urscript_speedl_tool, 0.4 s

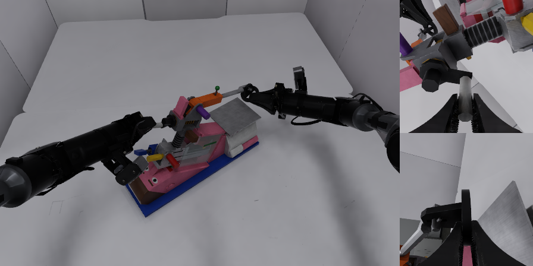R 147 514 546, -88 21 43, 31 93 19, 7. L -114 458 401, 58 37 73, -60 79 8, 10. Camera 688, 0 77 64, 100 0 0

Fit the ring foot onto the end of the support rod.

speedl(in_tool([0.001, 0.001, 0.000, -0.01, 0.00, -0.01]), a=5) # right
rq_move(255) # right
speedl(in_tool([0.000, 0.000, 0.000, 0.00, 0.00, 0.00]), a=5) # left
rq_move(255) # left
